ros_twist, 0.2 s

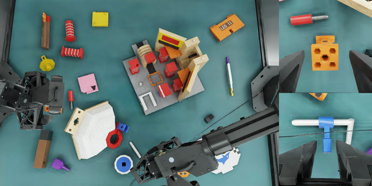R -194 -52 32, -1 2 -100, -58 82 2, 26. L -46 255 73, 0 -25 -97, -100 -2 1, 59. Camera -158 14 784, 21 -3 -98, 0 -100 3

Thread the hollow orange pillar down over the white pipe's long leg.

right_twist: {linear: {x: 0.000, y: 0.000, z: 0.000}, angular: {x: 0.00, y: 0.00, z: 0.00}}
right_gripper: {position: 0.026}
left_twist: {linear: {x: 0.003, y: 0.000, z: -0.001}, angular: {x: 0.00, y: 0.00, z: 0.00}}
left_gripper: {position: 0.054}
